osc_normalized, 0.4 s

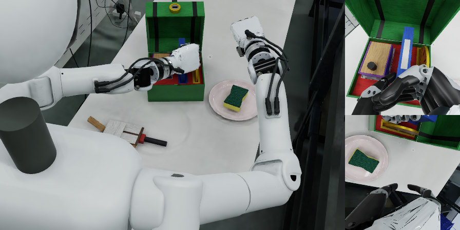R 629 -278 232, 54 7 -84, 76 39 52, 20, tips 10 107 190, 8 158 200, -6 116 148, -24 121 145, -43 126 152. L 620 -114 144, 65 22 -73, 35 -93 3, 21, tips 36 107 187, 39 161 196, 43 120 148, 60 122 142, 74 130 132. Camera -249 -266 938, 62 13 -77, 21 -98 0

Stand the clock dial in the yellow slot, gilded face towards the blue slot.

[0.000, 0.000, 0.000, 0.000, 0.000, 0.000, 0.47, 0.000, 0.000, 0.000, 0.000, 0.000, 0.000, 0.000, 0.000, 0.000, 0.000, 0.000, 0.000, 0.000, 0.000, 0.000, -0.001, -0.005, -0.058, 0.000, 0.000, 0.000, 1.00, 0.000, 0.000, 0.000, 0.000, 0.000, 0.000, 0.000, 0.000, 0.000, 0.000, 0.000, 0.000, 0.000, 0.000, 0.000]
